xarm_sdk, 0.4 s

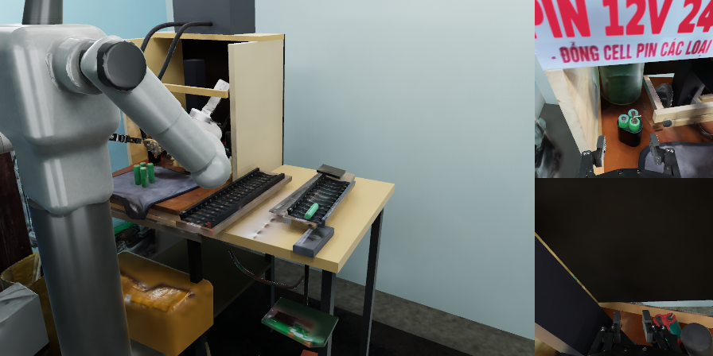R 575 141 150, 80 56 -21, 44 -79 -43, 27. L 364 324 107, 94 7 -34, 7 -100 0, 56. Camera -418 -939 515, 71 60 -36, 65 -76 0
right.set_servo_cartesian([574.9, 141.2, 149.6, -116.2, -61.1, -31.6])
right.set_gripper_position(328)
left.set_servo_cartesian([364.3, 324.0, 106.9, 179.3, -70.2, 4.8])
left.set_gripper_position(680)

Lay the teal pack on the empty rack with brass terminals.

right.set_servo_cartesian([601.4, 142.0, 167.3, -116.1, -64.7, -30.1])
right.set_gripper_position(329)
left.set_servo_cartesian([364.4, 324.3, 107.1, 179.2, -70.2, 4.9])
left.set_gripper_position(679)
